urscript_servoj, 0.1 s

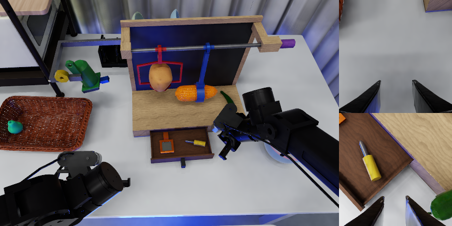R joints 15 79 54 -36 -12 -34, 310 -182 108, 39 32 -86, 76 -64 10, 18. L joints -60 62 45 -51 -33 -53, 194 151 126, 61 -1 -79, -2 -100 0, 29. Camera -4 -4 699, 55 -4 -84, -3 -100 3
servoj([0.2701, 1.3741, 0.9431, -0.6328, -0.2102, -0.5854]) # right
rq_move(201) # right
servoj([-1.0502, 1.0817, 0.7936, -0.8974, -0.5770, -0.9252]) # left
rq_move(170) # left

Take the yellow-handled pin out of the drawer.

servoj([0.3564, 1.5144, 1.0617, -0.7282, -0.1342, -0.6583]) # right
rq_move(194) # right
servoj([-1.0502, 1.0782, 0.7915, -0.8974, -0.5763, -0.9243]) # left
rq_move(167) # left
